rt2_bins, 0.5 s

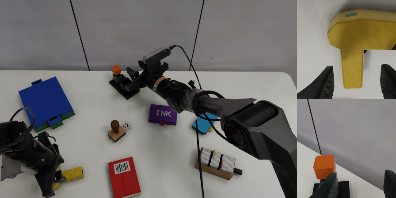R 573 53 92, 78 59 -23, 60 -80 -1, 44. L 229 254 58, 7 -17 -98, 96 29 1, 45. Camera -2 20 688, 59 -1 -80, -2 -100 0

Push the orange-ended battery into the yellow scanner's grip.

0 121 140 111 130 127 134 143 128 128 128 128 128 128 143
